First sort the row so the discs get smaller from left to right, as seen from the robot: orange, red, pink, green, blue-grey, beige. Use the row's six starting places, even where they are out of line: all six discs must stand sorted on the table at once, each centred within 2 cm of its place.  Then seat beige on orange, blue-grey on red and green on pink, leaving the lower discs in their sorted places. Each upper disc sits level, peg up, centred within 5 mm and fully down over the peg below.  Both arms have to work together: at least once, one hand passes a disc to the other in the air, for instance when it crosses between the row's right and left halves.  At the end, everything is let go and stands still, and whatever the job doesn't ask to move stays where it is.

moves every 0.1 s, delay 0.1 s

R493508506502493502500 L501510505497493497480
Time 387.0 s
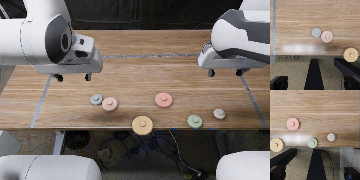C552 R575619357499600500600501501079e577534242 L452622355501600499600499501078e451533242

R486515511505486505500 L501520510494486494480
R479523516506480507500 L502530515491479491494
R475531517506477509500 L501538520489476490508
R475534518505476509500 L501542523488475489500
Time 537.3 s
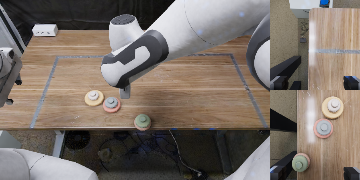C552 R494651371500600499500501600078e557532297 L392644359500600500499500600077e434529268

R507495494
R504497497
hold
hold
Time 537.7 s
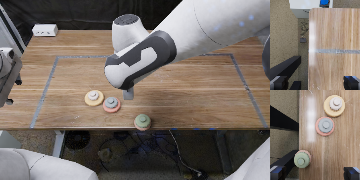C552 R496649369500600500500500600078e559531295 L392644359500600500499500600077e434529268

R498502502
R498503502
R498503502
R498503502
R498503502
R498502502
R498502502
R498502502
R498502502
R498502502
R498502502
R498501502
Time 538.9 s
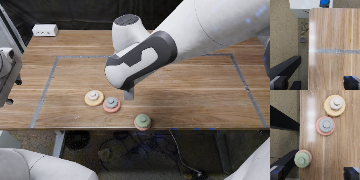C552 R496649369500600500500500600078e559531295 L392644359500600500499500600077e434529268

R498500502
R498500501
hold
hold
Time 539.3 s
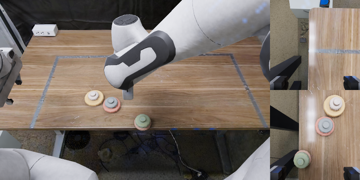C552 R495650369500600500499500600078e558532295 L392644359500600500499500600077e434529268

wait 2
R489507505500500500480
R477515510500500500480
R466523514500500500494
R471522512500501500510
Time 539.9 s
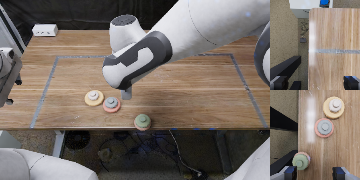C552 R493651371500600501499499600053e556533297 L392644359500600500499500600077e434529268

R469525514
R467525515
R462525516
R458525517
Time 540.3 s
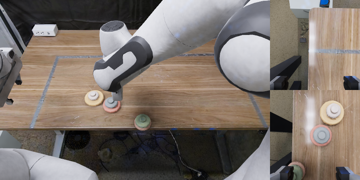C552 R484658375500600501498499600058e548538304 L392644359500600500499500600077e434529268

R456527518
R456527519
R456528519
R456527519
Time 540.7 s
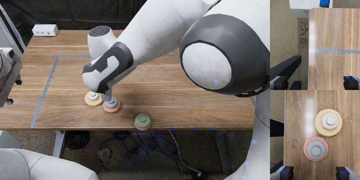C552 R472667380500600501498499600058e539546312 L392644359500600500499500600077e434529268

R459525518
R468518514
R473514512
R477510510
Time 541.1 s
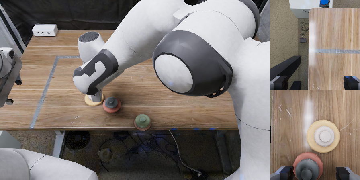C552 R462674384499600501498499600058e532554317 L392644359500600500499500600077e434529268

R479506509
R481505507
R484504506
R486503504
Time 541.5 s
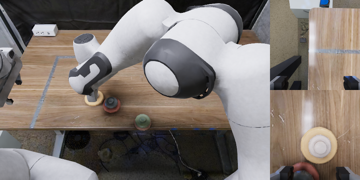C552 R457677387499600501498499600058e529560319 L392644359500600500499500600077e434529268

R488502503
R489501503
R489501503
R490500503
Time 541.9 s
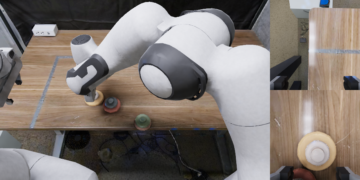C552 R454679388499600501498499600058e527563321 L392644359500600500499500600077e434529268

R492499502
R494498501
R496496500
R497495499
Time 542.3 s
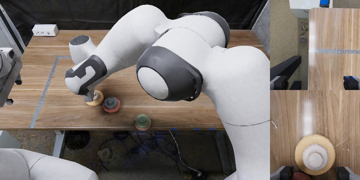C552 R453681389499600501498499600058e526565321 L392644359500600500499500600077e434529268

R497495498
R497495498
R498495499
R499496499
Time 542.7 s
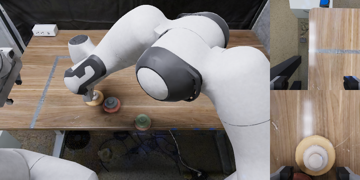C552 R452680389500600501499499600058e525565321 L392644359500600500499500600077e434529268

R500498500
hold
hold
hold
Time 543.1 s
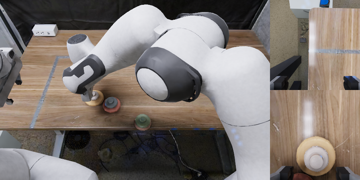C552 R452679389500600500500500600058e525565321 L392644359500600500499500600077e434529268

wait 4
R501507500
R501513500
R501517500
R500516501
R499516502
